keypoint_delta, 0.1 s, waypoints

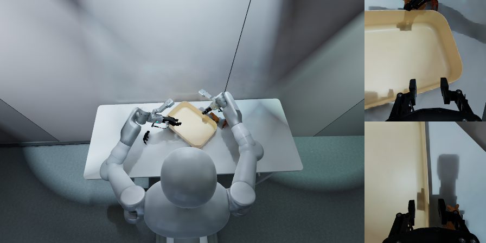R 154 1166 737, -32 90 29, 68 0 73, 34. L -42 1073 598, 74 64 21, 52 -35 -78, 35. Camera 1294, -1 87 49, 100 1 0

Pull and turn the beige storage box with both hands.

R498500509511505494504505488 L516510511467538468474532464
